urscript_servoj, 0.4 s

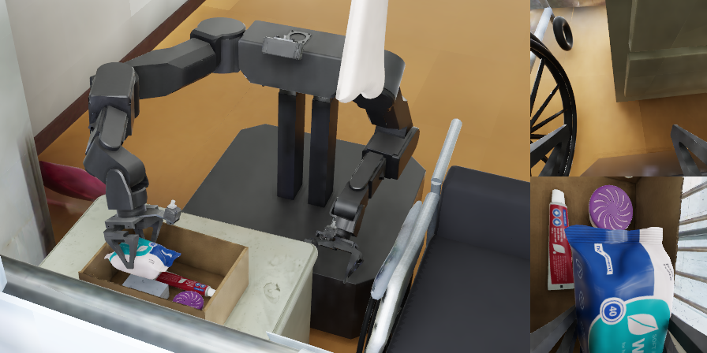R joints -96 16 92 -39 -64 61 51, 758 -98 120, 31 25 -92, 95 -4 31, 71. L joints -35 -3 -6 120 -1 1 -35, 348 174 -198, 76 -7 -65, -9 -100 0, 99. Torso joints 300. Base. Camera 1780 564 1230, -74 -29 -61, -36 93 0
servoj([-1.6824, 0.2728, 1.5983, -0.6885, -1.1252, 1.0705, 0.8901]) # right
rq_move(75) # right
servoj([-0.6095, -0.0560, -0.0965, 2.0904, -0.0104, 0.0197, -0.6093]) # left
rq_move(3) # left
set_torso([0.300])
set_base([0.000, 0.000, 0.0000])

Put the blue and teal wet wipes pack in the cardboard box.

servoj([-1.6496, 0.2728, 1.5983, -0.6885, -1.0718, 1.0515, 0.8401]) # right
rq_move(93) # right
set_base([0.000, 0.000, -0.0001])
